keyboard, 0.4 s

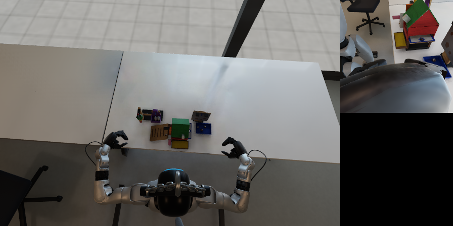R 299 953 201, -86 50 14, 17 2 99, 30, tips -30 62 135, -29 96 126, -56 38 53. L -241 953 239, 87 49 0, -1 2 100, 12, tips 28 73 126, 28 92 122, 58 42 50. Camera 1137, 0 92 40, 100 0 0

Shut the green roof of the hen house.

esc
